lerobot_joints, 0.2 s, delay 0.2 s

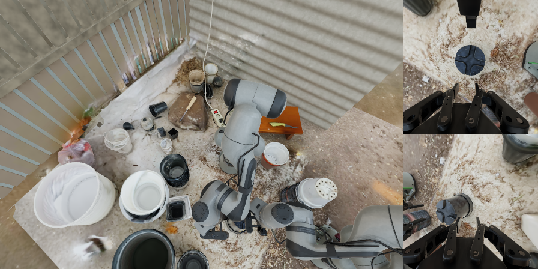R joints 30 -17 -6 -157 20 130 -36, 289 -143 160, -23 21 -95, 68 -66 -31, 44. L joints -27 -21 -40 -155 -19 137 -10, 168 -17 169, 0 -1 -100, -67 -74 1, 46. Camera 416 -161 1224, -31 -34 -89, -74 67 0
{"right_j1.pos": 30.2, "right_j2.pos": -17.3, "right_j3.pos": -5.9, "right_j4.pos": -156.7, "right_j5.pos": 19.8, "right_j6.pos": 129.9, "right_j7.pos": -36.4, "right_grip.pos": 50, "left_j1.pos": -27.2, "left_j2.pos": -20.5, "left_j3.pos": -39.8, "left_j4.pos": -154.5, "left_j5.pos": -18.6, "left_j6.pos": 137.2, "left_j7.pos": -9.9, "left_grip.pos": 53}

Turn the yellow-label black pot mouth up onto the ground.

{"right_j1.pos": 30.7, "right_j2.pos": -15.7, "right_j3.pos": -6.3, "right_j4.pos": -155.8, "right_j5.pos": 20.5, "right_j6.pos": 129.7, "right_j7.pos": -37.9, "right_grip.pos": 50, "left_j1.pos": -27.2, "left_j2.pos": -19.1, "left_j3.pos": -40.5, "left_j4.pos": -153.8, "left_j5.pos": -18.3, "left_j6.pos": 137.4, "left_j7.pos": -10.2, "left_grip.pos": 53}
